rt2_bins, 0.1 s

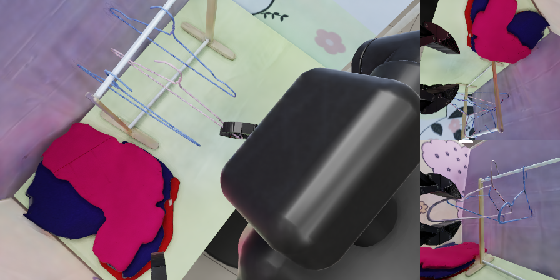R 197 -92 259, 86 49 13, 14 2 -99, 46. L 139 245 356, 61 -53 -59, 27 -57 78, 62. Camera 127 76 1012, 11 -16 -98, -82 -58 0

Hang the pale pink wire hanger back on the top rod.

0 128 128 131 128 128 128 255 129 128 128 128 128 128 105
